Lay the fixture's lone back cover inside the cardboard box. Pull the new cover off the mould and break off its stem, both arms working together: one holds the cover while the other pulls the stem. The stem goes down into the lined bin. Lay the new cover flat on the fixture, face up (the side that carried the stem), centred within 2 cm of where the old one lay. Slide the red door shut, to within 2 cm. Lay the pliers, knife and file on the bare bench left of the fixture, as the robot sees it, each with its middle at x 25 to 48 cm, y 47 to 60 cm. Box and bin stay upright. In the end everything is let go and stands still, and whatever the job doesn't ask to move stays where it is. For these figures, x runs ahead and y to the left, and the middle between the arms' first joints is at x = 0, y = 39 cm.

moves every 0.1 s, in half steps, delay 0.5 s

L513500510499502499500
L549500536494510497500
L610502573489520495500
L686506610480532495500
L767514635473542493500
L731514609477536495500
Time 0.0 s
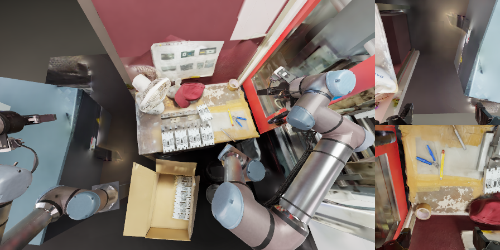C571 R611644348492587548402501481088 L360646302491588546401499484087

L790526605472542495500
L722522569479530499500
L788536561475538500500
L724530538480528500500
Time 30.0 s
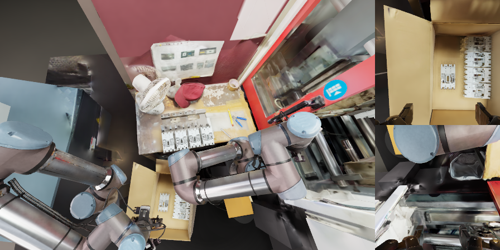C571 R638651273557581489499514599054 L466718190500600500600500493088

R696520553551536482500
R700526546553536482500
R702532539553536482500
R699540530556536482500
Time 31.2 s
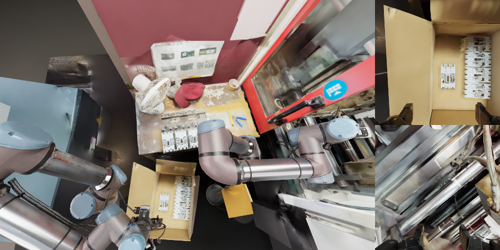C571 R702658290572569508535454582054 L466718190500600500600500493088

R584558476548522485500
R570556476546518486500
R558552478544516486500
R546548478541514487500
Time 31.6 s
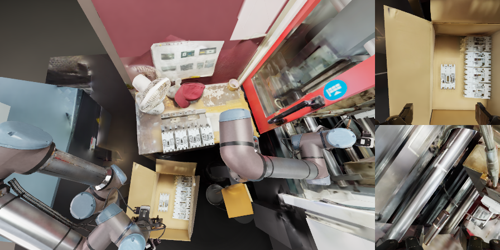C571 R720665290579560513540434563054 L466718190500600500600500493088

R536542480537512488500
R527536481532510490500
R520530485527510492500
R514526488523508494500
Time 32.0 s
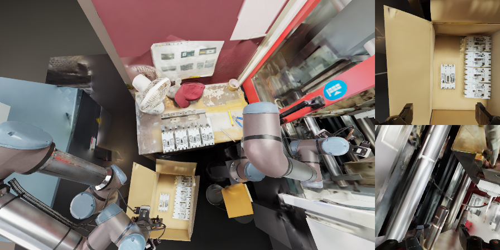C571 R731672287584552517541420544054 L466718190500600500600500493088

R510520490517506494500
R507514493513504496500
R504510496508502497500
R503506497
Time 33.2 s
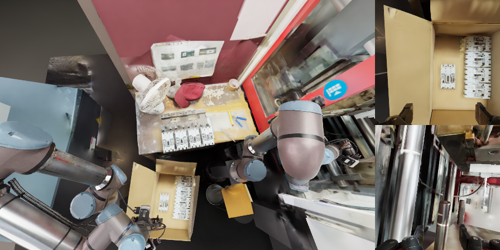C571 R738680283589540521537409519054 L466718190500600500600500493088

R537476513501496493500
R578452528505494486500
R624428550510490479500
R665414576516484471500
R694414604519480466500
R709426632523476461500
R662448612518480470500
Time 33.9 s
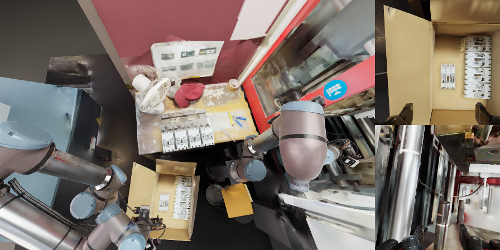C571 R739679283589539522536409519054 L466718190500600500600500493088

R654468626521480470500
R638486636522478471500
R627500645524478473500
R607510639522478474500
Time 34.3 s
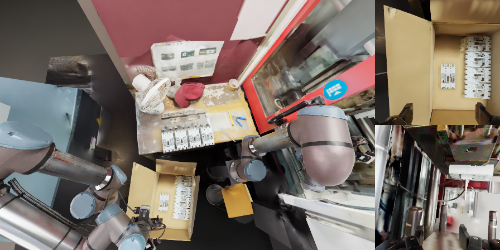C571 R757670291591528529525404515054 L466718190500600500600500493088

R578514615517482480500
R550512578512488487500
R528508549507492493500
R515504525504496496500
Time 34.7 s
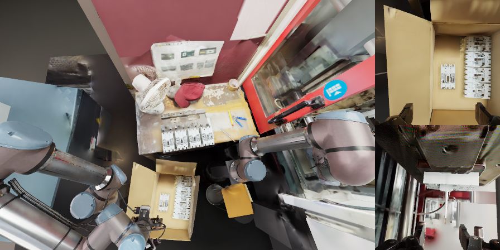C571 R777665306591513539511401509054 L466718190500600500600500493088

R507502513
R503500506
R501498504
hold
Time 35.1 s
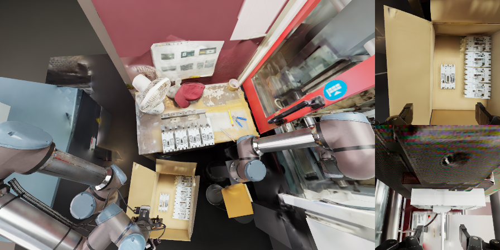C571 R788666320589502546502400501054 L466718190500600500600500493088

hold
hold
hold
hold
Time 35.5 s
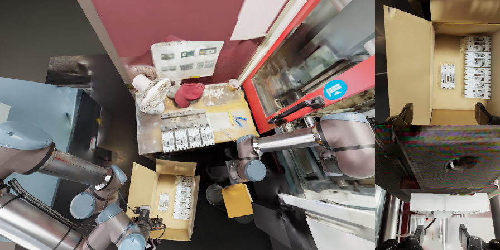C571 R789667322588500547500400500054 L466718190500600500600500493088

R507500504500500503500
R516500510499500504500
R520500514499498507500
R524498515499498507500
R526500516497498509500
R524498515499498507500
R521500515499498507500
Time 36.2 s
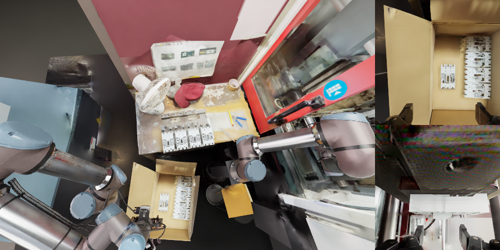C571 R790666323588500548500400500054 L466718190500600500600500493088

R520500514499498507500
R519500512499498507500
R513502510
R511500508
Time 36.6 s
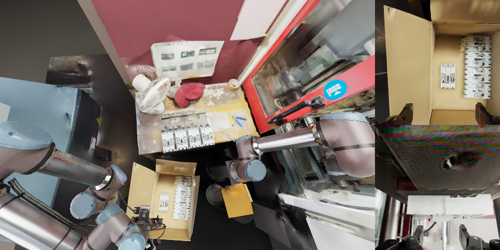C571 R792666324588503548503400501054 L466718190500600500600500493088

R511500508499498507500
R511498508499498507500
R510498507499498507500
R510496507499500507500
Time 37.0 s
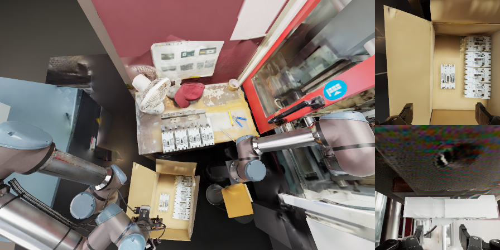C571 R795666326587506549506400501054 L466718190500600500600500493088

R507494507499500507500
R507496507499500507500
R506496506499500507500
R506496506
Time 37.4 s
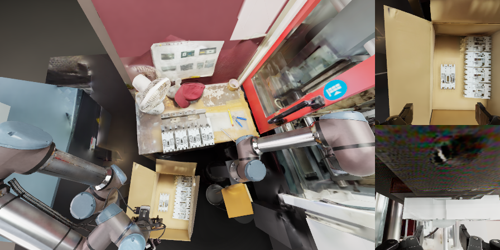C571 R796667327587509549509400502054 L466718190500600500600500493088

R507496504499498504500
R507494504499498504500
R507494504
R507494504499498504500
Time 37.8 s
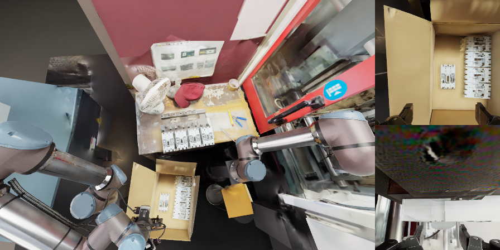C571 R797667328586512549512401502054 L466718190500600500600500493088

R504496504
R501496504
R500496506
R499496507
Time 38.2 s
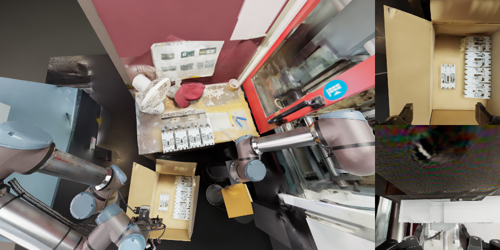C571 R798667328586514550515401503054 L466718190500600500600500493088

R499496504500500500460
R499496504500500500460
R499496501500500500460
R499496501
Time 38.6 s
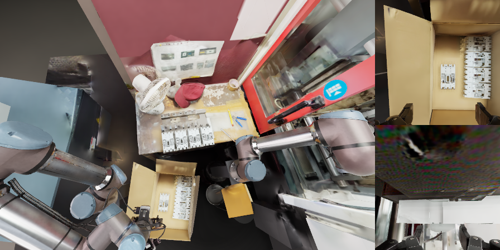C571 R799666329585515550516401503054 L466718190500600500600500493088

R499496501500500500460
R499500501500500500463
R499500501500500500463
R499500501500500500463
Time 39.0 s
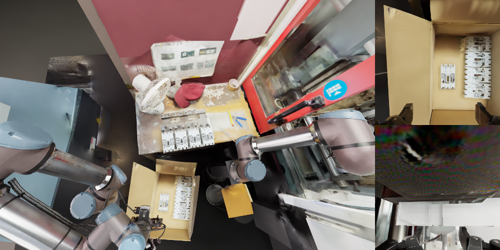C571 R799666329585516550516401503049 L466718190500600500600500493088

hold
hold
hold
hold
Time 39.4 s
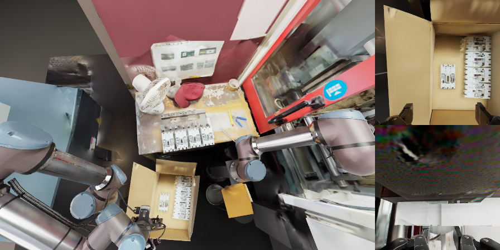C571 R799666329585516550516401503037 L466718190500600500600500493088

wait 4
R500500494
R501500490
R500500477500500497490
R498500468501500496490
R496500458501502493490
R496502452503502491490
R494502458501502490490
R495504459503502491490
R490506468501502493490
R484506476501502493490
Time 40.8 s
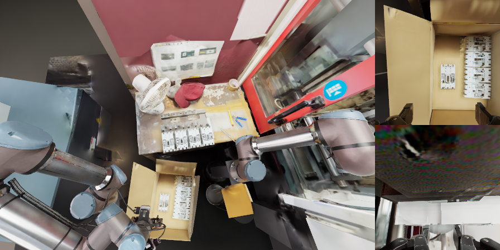C571 R799666328585515550516401503037 L466718190500600500600500493088

R480506483501502493490
R477506489501502493490
R477506492501502493490
R479506493501502493490
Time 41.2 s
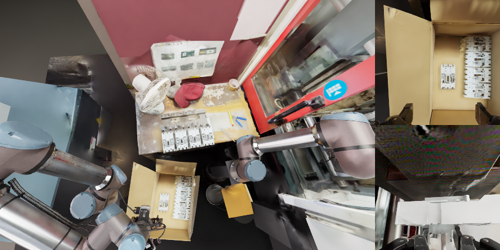C571 R798665323586511549512401502037 L466718190500600500600500493088

R481504493501502493490
R483506495501500493490
R486506495
R487506496
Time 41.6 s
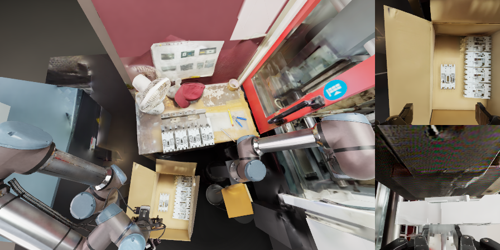C571 R796666321587508549509400501037 L466718190500600500600500493088

R487506496500502497490
R489506497
R490504496500502497490
R490504499
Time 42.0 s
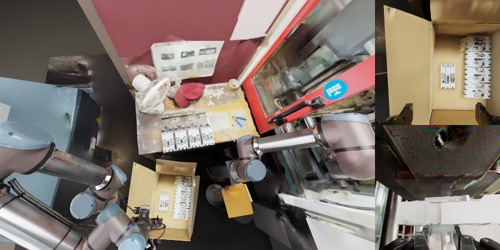C571 R794666320587505548505400501037 L466718190500600500600500493088

R490502499
R490502499501500496490
R491502497
R491502497
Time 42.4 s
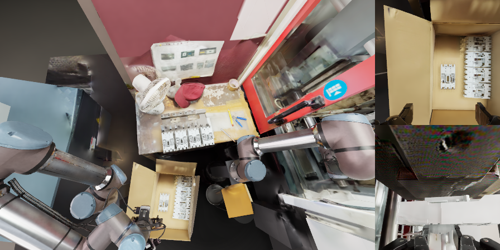C571 R792666320588504548504400501037 L466718190500600500600500493088

R491504497
R491506497500500497490
R491506497
R491504497
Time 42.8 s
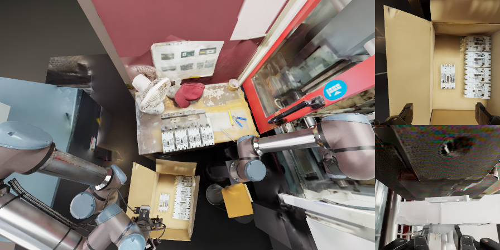C571 R791666320588503548503400501037 L466718190500600500600500493088

R493506496
R496506496
R497504497
R497504497
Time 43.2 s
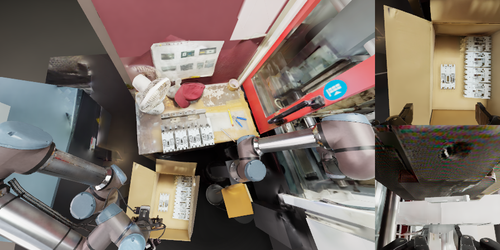C571 R790666320588501548501400500037 L466718190500600500600500493088

hold
hold
hold
hold
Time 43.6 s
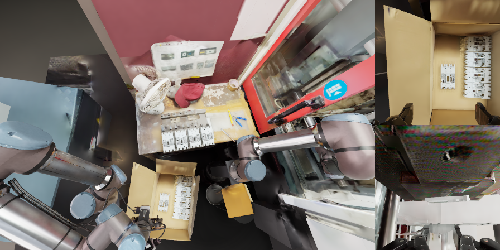C571 R789666319588501548501400500037 L466718190500600500600500493088

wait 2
R497496497500504497490
R481484488494510494490
R457468470486520489490
R424448449476532482490
R388430426467544477490
R350420400457556473490
R311416376450566474490
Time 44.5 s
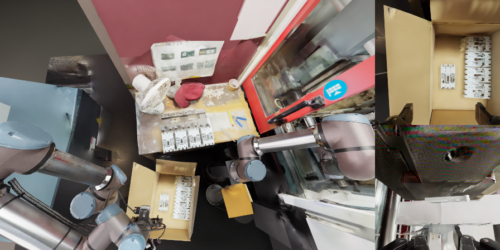C571 R789666319588501547500400501037 L466718190500600500600500493088

R274420354444572474490
R315440380456558482490
R294450368454560487490
R272462356455564490490
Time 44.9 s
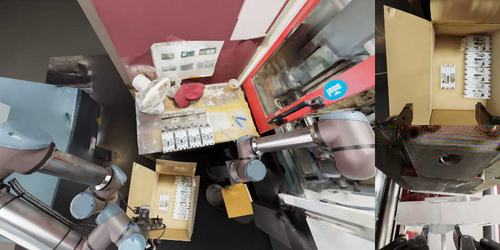C571 R781661313593498537495401510037 L466718190500600500600500493088

R315474386463552492490
R291482371462556494490
R277492363463558498490
R321496392470546499490
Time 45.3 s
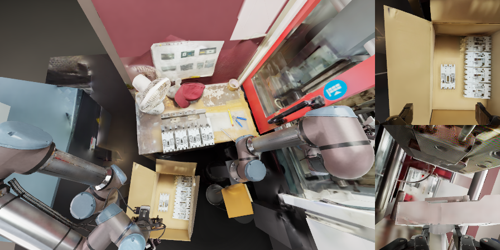C571 R758652298599493511490406532037 L466718190500600500600500493088

R310504386470546502490
R318512392473544505490
R328516398476540505490
R360514418482534505490
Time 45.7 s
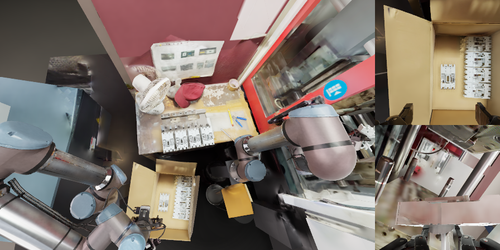C571 R734649283599490489497413550037 L466718190500600500600500493088

R404512444487522502490
R443506467493514502490
R469504484496506501490
R484500493
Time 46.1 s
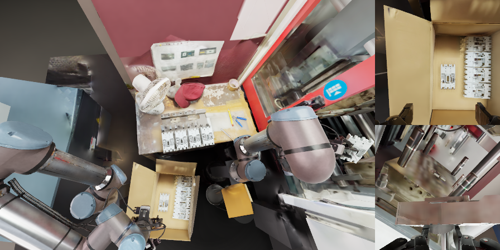C571 R711649269595488471508420560037 L466718190500600500600500493088

R493500496
hold
hold
hold
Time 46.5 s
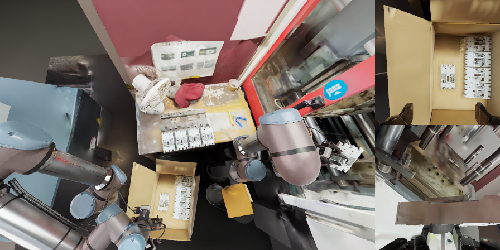C571 R698650261591487461516424563037 L466718190500600500600500493088

hold
R497496509501498499490
R486484523503492494490
R468464547505482489490
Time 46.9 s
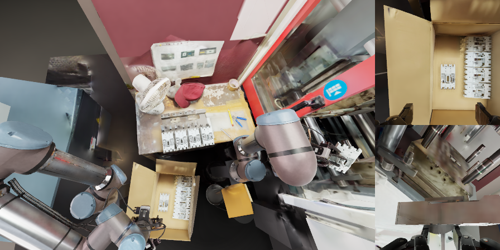C571 R696650260591487461517425564037 L466718190500600500600500493088

R443442573510472481490
R414420595516458474490
R385402608523448470490
R355390610529436467490
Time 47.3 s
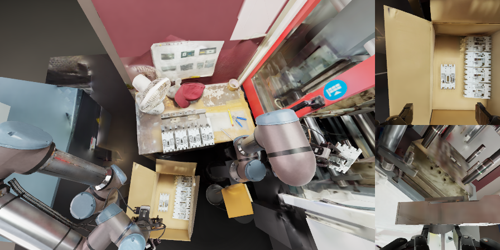C571 R696650260591487461517425564037 L466718190500600500600500493088

R328382601535428464490
R308382581539422465490
R294384555546418467490
R292392522550416471490
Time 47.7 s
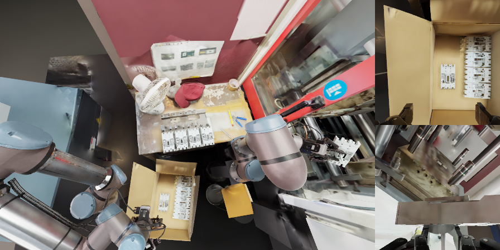C571 R690644268594482470505422562037 L466718190500600500600500493088

R300402491552416475490
R317414462552418481490
R340428441549422486490
R369442429548428491490
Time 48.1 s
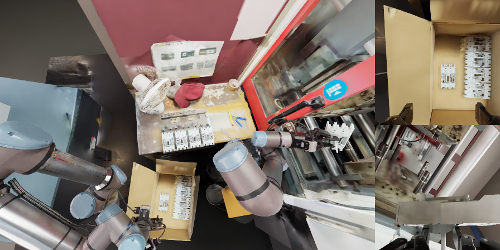C571 R671631281595470494477416549037 L466718190500600500600500493088

R397456426541436495490
R425468431535448498490
R451478444525460500490
R471486461517474500490
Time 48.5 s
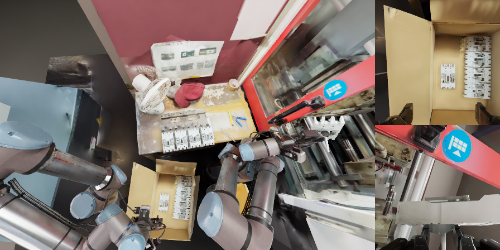C571 R646619282589458520455413519037 L466718190500600500600500493088

R484490476510486501490
R493494487506492500490
R496496493
R497496497
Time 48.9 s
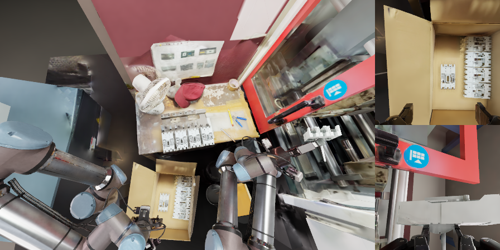C571 R632613274580451535451413490037 L466718190500600500600500493088

hold
hold
R500498506499500499490
R495496526489500495490
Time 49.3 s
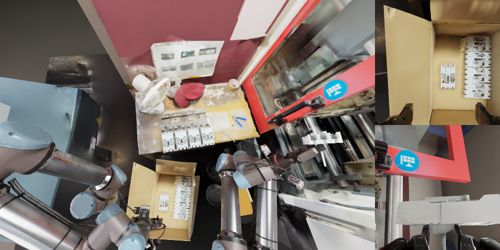C571 R630612270577449539452414482037 L466718190500600500600500493088

R488496555477498489490
R479496594460494481490
R470500632446492473490
R458508671430488463490
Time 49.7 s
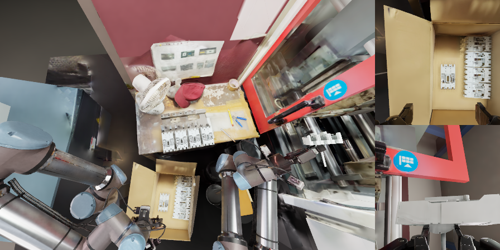C571 R629611270576449539452414481037 L466718190500600500600500493088

R443522703417484453490
R429542732407478447490
R414568753398470438490
R430562699421476452490
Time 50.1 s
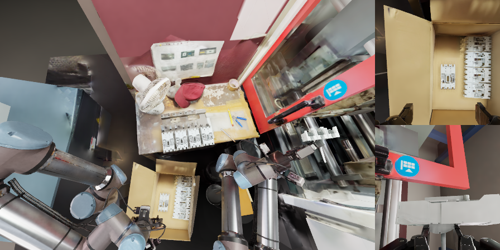C571 R628611275574449544449415487037 L466718190500600500600500493088

R419586705417470448490
R405612708416462444490
R421596666433468455490
R401624674427458446490
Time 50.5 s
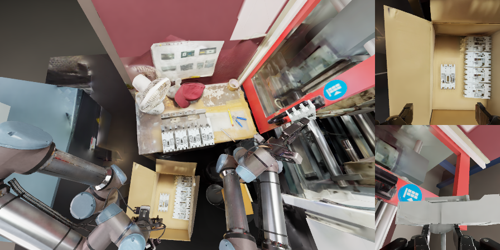C571 R622612298562454564434425510037 L466718190500600500600500493088

R384650675424446443490
R404626638438456454490
R385654636435444449490
R371674625435434449490
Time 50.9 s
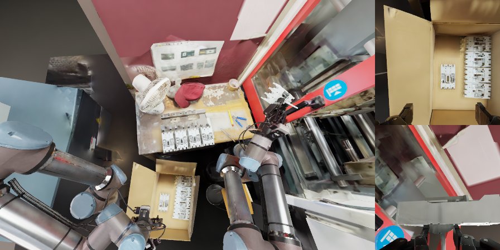C571 R612621324543469585418448524037 L466718190500600500600500493088

R348700617435420446490
R377662587450434460490
R368670567454426461490
R364668546460422467490
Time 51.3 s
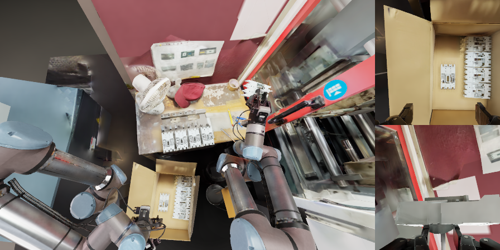C571 R600637344521490597405475518037 L466718190500600500600500493088

R352674530461412471490
R346670513467408477490
R350656494473406485490
R360636479481410493490
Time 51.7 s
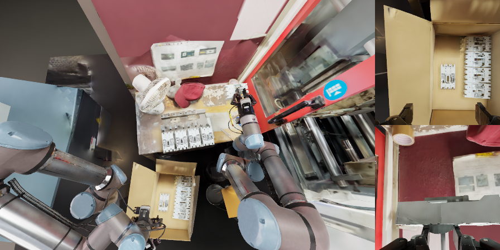C571 R583657359493514599400497493037 L466718190500600500600500493088

R375612468487418502490
R392590462493428507490
R410568463497438511490
R429550465499450513490
